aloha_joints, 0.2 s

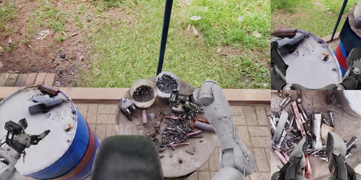R joints -19 -43 38 -73 -11 -54 88, 510 -279 73, 9 33 -94, 96 -26 0, 38. L joints 96 -73 -148 -118 14 -50 -70, 354 445 207, 89 -37 -25, -38 -92 1, 121. Camera 64 -34 1136, 46 2 -89, 2 -100 -1
[1.674, -1.269, -2.585, -2.053, 0.238, -0.865, -1.225, 1.00, -0.337, -0.758, 0.660, -1.279, -0.185, -0.949, 1.527, 0.31]

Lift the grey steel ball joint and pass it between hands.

[1.674, -1.269, -2.585, -2.053, 0.238, -0.865, -1.225, 1.00, -0.336, -0.758, 0.659, -1.278, -0.186, -0.949, 1.525, 0.30]
